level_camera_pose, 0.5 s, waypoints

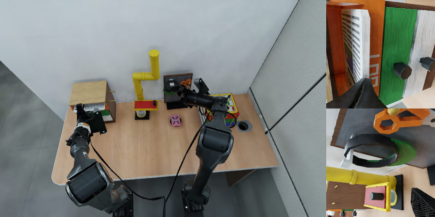R 58 724 563, -73 39 57, 49 87 4, 99. L -373 742 471, -21 47 86, 12 88 -45, 0. Camera 916, -2 83 55, 100 2 0
R515681391427539557549587504099 L407685368479547586512588455000

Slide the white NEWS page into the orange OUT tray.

L406686371478547585511588454000
